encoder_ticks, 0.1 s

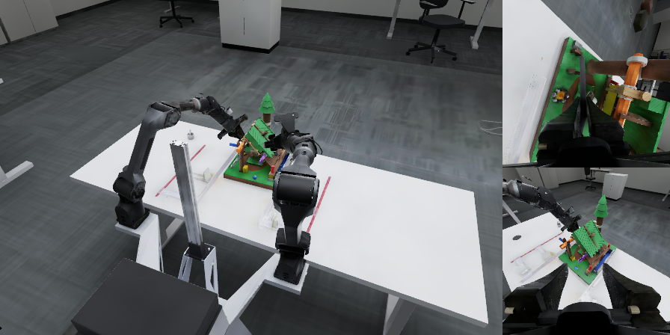R joints 9 68 -43 67 32 -80, 312 -138 281, 64 56 -53, 66 -75 1, 60. L joints -9 128 -102 -44 48 -16, 519 97 112, 33 -54 -78, 34 -70 63, 9. Camera -614 -423 926, 72 31 -62, 38 -92 -1
2151,2817,1556,2811,2408,1133,60,1946,3500,883,1550,2594,1871,9

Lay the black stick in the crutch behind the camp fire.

2151,2817,1556,2811,2408,1133,60,1944,3508,898,1541,2579,1883,0
